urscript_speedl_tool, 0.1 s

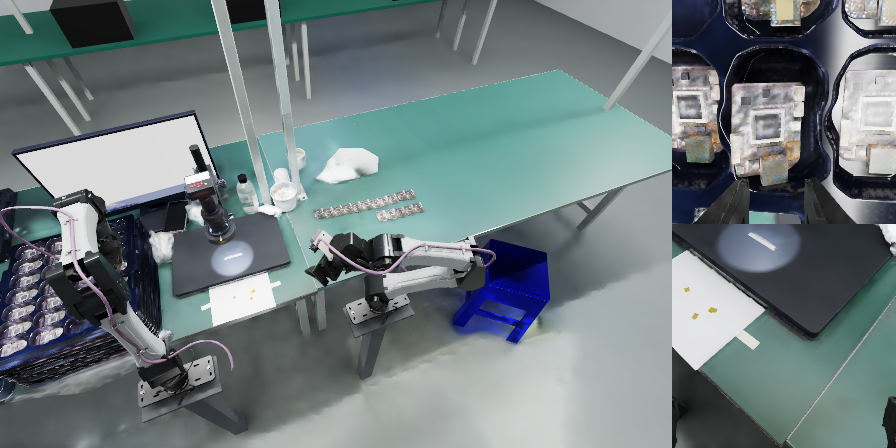R -56 822 523, -72 58 39, 47 0 88, 88. L -630 815 483, -13 97 -18, -37 12 92, 22. Camera 1021, 0 78 62, 100 0 0

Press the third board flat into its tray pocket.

speedl(in_tool([0.000, 0.000, 0.000, 0.00, 0.00, 0.00]), a=5) # right
rq_move(1) # right
speedl(in_tool([-0.004, 0.000, 0.024, 0.09, -0.02, 0.05]), a=5) # left
rq_move(192) # left
